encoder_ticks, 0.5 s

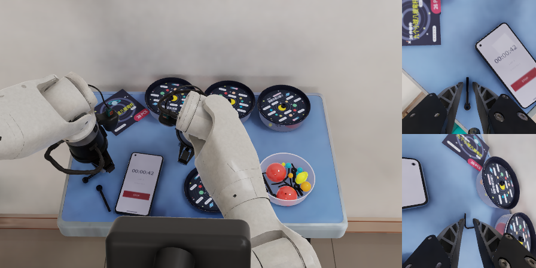R joints -50 -103 72 -55 -70 33 58, 594 32 19, 48 19 -86, 86 -31 41, 19. L joints 4 -49 22 -72 -71 52 -20, 508 228 17, 13 -11 -99, -70 -71 -1, 20. Camera -142 -31 976, 62 3 -79, 5 -100 0
1484,878,2863,1427,1250,2428,2708,19,2098,1495,2299,1227,1245,2642,1817,20

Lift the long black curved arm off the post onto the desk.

1487,878,2860,1424,1246,2432,2721,20,2091,1497,2301,1219,1241,2648,1818,20
